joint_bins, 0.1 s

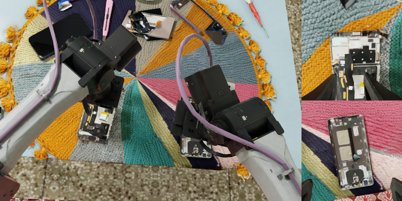R joints 23 78 78 -74 13 36, 269 -237 99, 34 -10 -93, -26 -97 1, 89. L joints -45 134 141 -85 -6 -28, 360 -18 48, 21 -6 -98, -27 -96 0, 30. Camera -1 -1 861, 39 -15 -91, -6 -99 14

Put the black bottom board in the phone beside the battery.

128 128 128 128 128 128 255 128 118 118 136 127 128 178
